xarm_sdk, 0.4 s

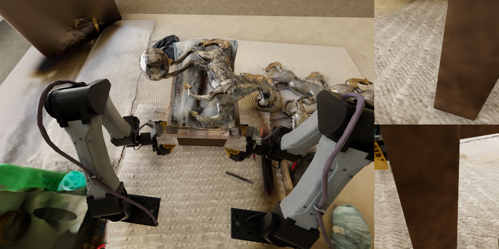R 287 -124 91, 28 95 -14, 96 -29 -7, 90. L 288 130 59, 29 -93 -24, -94 -33 12, 90. Camera 61 1 696, 42 9 -90, 12 -99 -5
right.set_servo_cartesian([287.3, -124.4, 90.9, -152.8, -81.2, 46.3])
right.set_gripper_position(814)
left.set_servo_cartesian([288.2, 129.6, 59.0, 153.5, -74.2, -45.2])
left.set_gripper_position(818)

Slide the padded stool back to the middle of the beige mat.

right.set_servo_cartesian([288.3, -143.7, 106.1, -178.4, -82.1, 68.9])
right.set_gripper_position(824)
left.set_servo_cartesian([277.4, 135.9, 78.6, 173.1, -77.4, -64.6])
left.set_gripper_position(822)
